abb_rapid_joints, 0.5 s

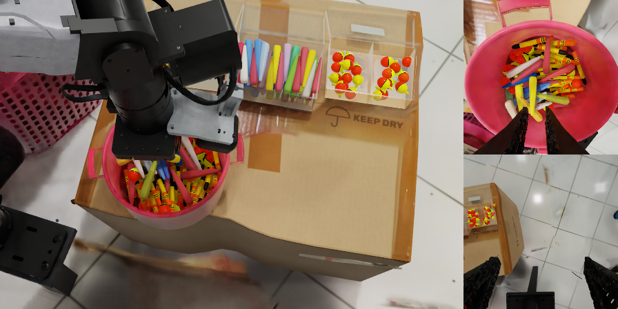R joints -14 78 99 -85 -5 -12, 273 -362 299, 45 -2 -89, -4 -100 1, 94. L joints -53 83 63 -68 0 21, 147 111 104, 2 -3 -100, -97 -25 -2, 21. Camera -92 -57 720, 38 12 -92, 30 -95 0
T_ROB_R: MoveAbsJ [-14.4,77.5,99.3,-85.1,-5.1,-11.8], vmax, fine, tool0;
T_ROB_R: g_MoveTo 94.0;
T_ROB_L: MoveAbsJ [-53.4,83.0,63.1,-67.9,-0.1,21.4], vmax, fine, tool0;
T_ROB_L: g_MoveTo 21.1;

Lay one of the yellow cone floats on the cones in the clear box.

T_ROB_L: MoveAbsJ [-55.7,86.5,60.8,-63.5,-5.0,21.5], vmax, fine, tool0;
T_ROB_L: g_MoveTo 21.2;
